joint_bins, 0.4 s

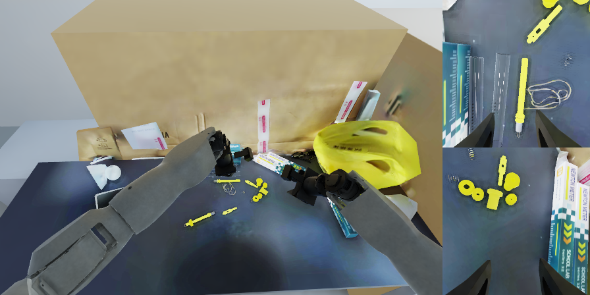R joints -12 -41 27 105 13 -41 45, 588 -192 102, 51 33 -79, 83 -42 36, 44. L joints 43 24 -54 -77 -24 43 65, 673 30 80, 22 -24 -95, -97 -15 -19, 38. Torso joints -310. Base. Camera 159 60 742, 69 0 -72, 0 -100 1

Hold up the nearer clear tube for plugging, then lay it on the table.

96 126 148 106 143 133 165 121 168 102 87 179 101 124 176 100 128 128 128 128
